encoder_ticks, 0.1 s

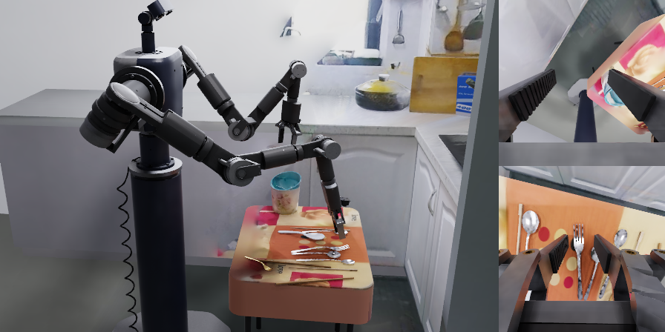R joints -38 101 66 -44 10 81 12, 652 -65 70, 24 7 -97, 23 -97 -1, 41. L joints -130 -106 88 -102 23 146 -31, 446 412 221, -9 1 -100, 65 -75 -7, 74. Camera 521 -1772 926, -10 93 -34, 99 11 0
1614,3203,2797,1549,2157,2969,2183,41,571,842,3052,887,2314,3707,1690,74

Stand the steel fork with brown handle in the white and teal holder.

1611,3209,2799,1575,2150,2947,2186,40,574,842,3052,883,2315,3709,1691,74
